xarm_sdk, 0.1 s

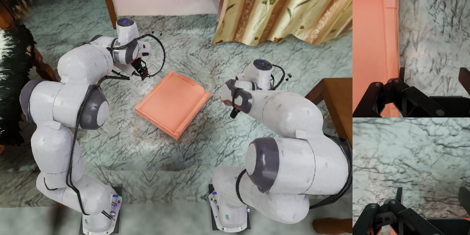R 380 -361 175, -1 0 -100, -80 61 1, 80. L 605 142 184, 1 0 -100, 60 80 1, 80. Camera -129 -30 1114, 46 -3 -89, -3 -100 2
right.set_servo_cartesian([379.9, -360.9, 174.8, 179.6, 0.0, -127.3])
right.set_gripper_position(773)
left.set_servo_cartesian([604.7, 142.2, 184.4, 179.5, 0.4, 142.9])
left.set_gripper_position(765)

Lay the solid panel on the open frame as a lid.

right.set_servo_cartesian([379.6, -360.9, 174.7, 179.6, -0.1, -127.3])
right.set_gripper_position(767)
left.set_servo_cartesian([600.5, 142.4, 187.5, 180.2, 0.4, 142.3])
left.set_gripper_position(770)
